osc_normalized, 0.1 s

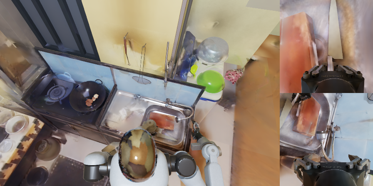R 308 -406 315, 81 7 -58, 58 5 82, 102. L 368 -164 20, 16 -26 -95, -90 37 -25, 16. Camera -122 -12 1498, 53 -1 -85, -4 -100 -2

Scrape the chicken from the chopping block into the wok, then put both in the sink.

[0.000, 0.000, 0.000, 0.000, 0.000, 0.000, -0.99, 0.005, -0.010, 0.015, -0.009, -0.005, -0.002, 0.30]
